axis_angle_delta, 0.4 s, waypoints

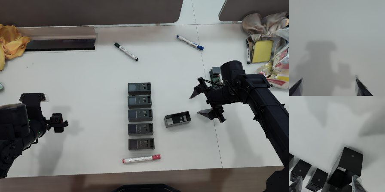R 387 -208 88, 8 45 -89, -85 -44 -30, 57. L 338 304 142, 57 -1 -82, 0 -100 1, 60. Camera 158 -3 756, 38 -2 -93, -3 -100 1

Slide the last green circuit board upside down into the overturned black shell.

right position: 4.7 -5.4 -0.1; rotation: -0.44 -0.69 0.57 36.7; gripper: 5.7
left position: -0.1 0.0 0.0; rotation: 0.70 -0.22 0.68 0.6; gripper: 6.1
